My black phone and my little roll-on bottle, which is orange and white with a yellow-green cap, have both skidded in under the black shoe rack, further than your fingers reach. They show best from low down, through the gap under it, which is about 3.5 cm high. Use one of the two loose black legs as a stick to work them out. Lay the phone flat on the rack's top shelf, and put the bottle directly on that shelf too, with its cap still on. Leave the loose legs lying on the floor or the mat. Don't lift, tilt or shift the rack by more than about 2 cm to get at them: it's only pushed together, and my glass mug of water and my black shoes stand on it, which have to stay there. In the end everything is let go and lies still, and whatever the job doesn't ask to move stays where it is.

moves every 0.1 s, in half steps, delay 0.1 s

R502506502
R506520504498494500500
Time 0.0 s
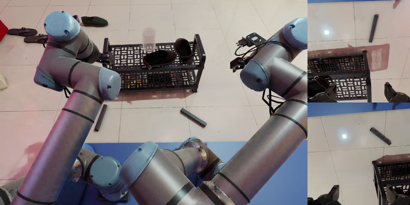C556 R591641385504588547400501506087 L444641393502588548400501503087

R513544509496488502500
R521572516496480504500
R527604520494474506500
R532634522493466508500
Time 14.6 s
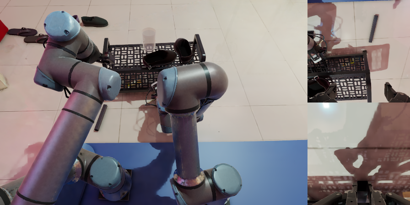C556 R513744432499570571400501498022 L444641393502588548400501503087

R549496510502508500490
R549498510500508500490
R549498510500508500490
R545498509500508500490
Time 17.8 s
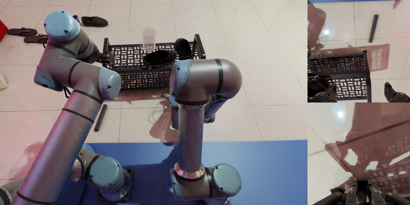C556 R549743435527570566407501537022 L444641393502588548400501503087

R510498497500510500490
R510498499500508500490
R508498499500508500490
R506496500500506502490
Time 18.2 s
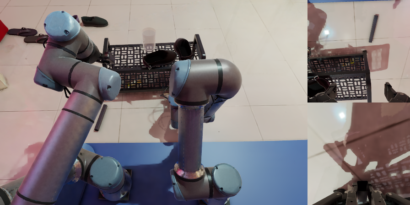C556 R550744435530570565409501541022 L444641393502588548400501503087

R506496498500506502490
R506496498500506500490
R508496499502508500490
R508498499502508500490
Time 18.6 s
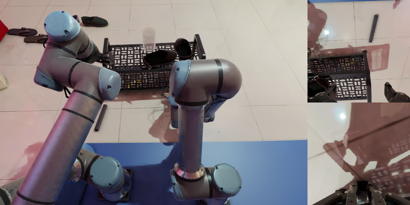C556 R551744434531570564410501544022 L444641393502588548400501503087

R508498499502508500490
R508500499500508500490
R508500499500508500490
R506502498500506500490
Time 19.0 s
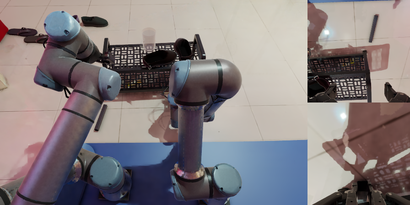C556 R552743434533570563412500547022 L444641393502588548400501503087

R504500498
hold
hold
hold
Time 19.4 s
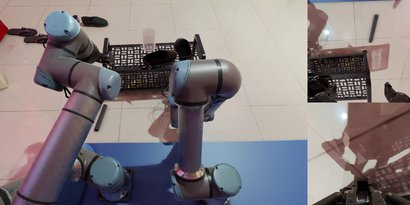C556 R553743434535570563412500548022 L444641393502588548400501503087

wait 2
R492500497496498496490
R486500495493496489490
R477500492489492483490
R469496492488488477490
R461494489486486475490
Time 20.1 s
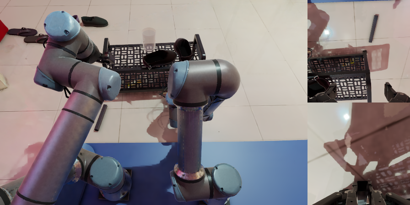C556 R551744434536570561412505547022 L444641393502588548400501503087

R463496489488486477490
R461496489491486481490
R459496489493486485490
R457496489497484490490
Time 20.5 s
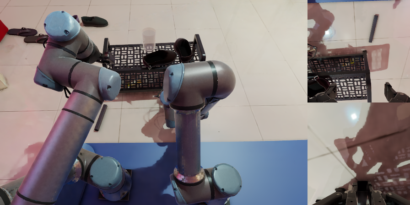C556 R546743432540570560410516541022 L444641393502588548400501503087

R455496489497484492490
R453496489497484492490
R453498487497484492490
R451498486497484492490
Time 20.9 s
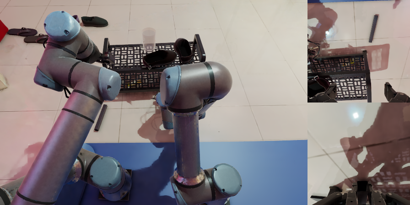C556 R541743431538569561408520535022 L444641393502588548400501503087

R459498489498486494490
R459500489498486496490
R459500489500486498490
R457500487500484500490
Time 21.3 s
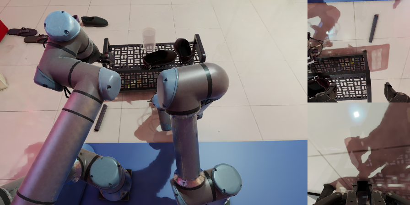C556 R536743429536569563407523529022 L444641393502588548400501503087

R455500487500484500490
R453500487500484500490
R451500486500484500490
R451500486500482500490
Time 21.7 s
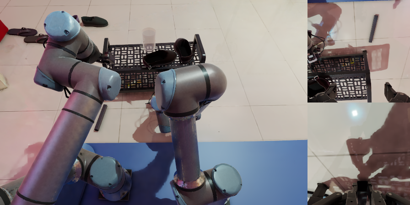C556 R531743428533569565406523524022 L444641393502588548400501503087

R453500487500484500490
R453500485500484500490
R453500485500484500490
R453500485500484500490
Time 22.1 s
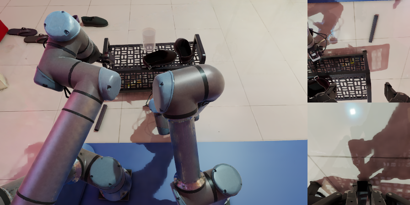C556 R524743426528569567404523516022 L444641393502588548400501503087

R451500484500482500490
R451500484500482500490
R451500484500482500490
R455500485500484500490
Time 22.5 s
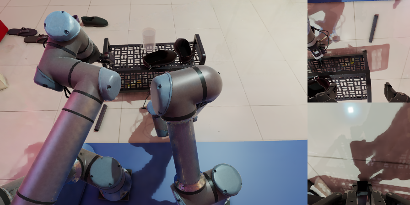C556 R519743424524569569403523511022 L444641393502588548400501503087

R455500483500484500490
R455500483500484500490
R453500483500484500490
R453500483500484500490
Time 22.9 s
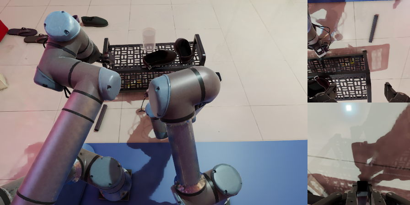C556 R514743423519569570403523504022 L444641393502588548400501503087

R453500481500484500490
R453502481500484500490
R453502481500484500490
R459500483500486500490
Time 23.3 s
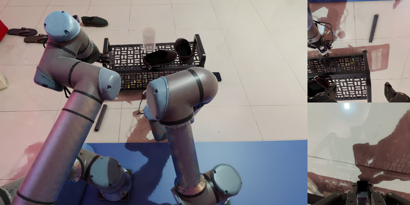C556 R508743420514569571403523497022 L444641393502588548400501503087

R459500483500486500490
R459500483500486500490
R457500483500484500490
R455500483500484500490
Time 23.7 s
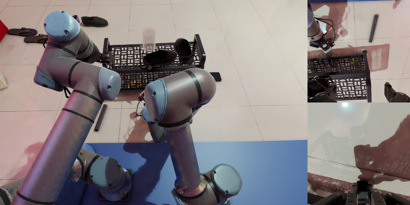C556 R503743418510569572403523491022 L444641393502588548400501503087

R453500481500484500490
R453500481500484500490
R453500481500482500490
R461500483500486500490
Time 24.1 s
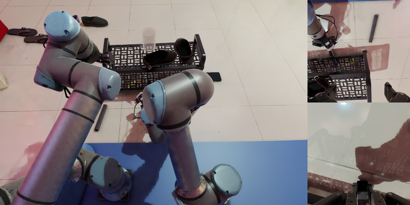C556 R497743416505569572404523485022 L444641393502588548400501503087

R461500485500486500490
R459500485500486500490
R457500485500484500490
R457500487500484500490
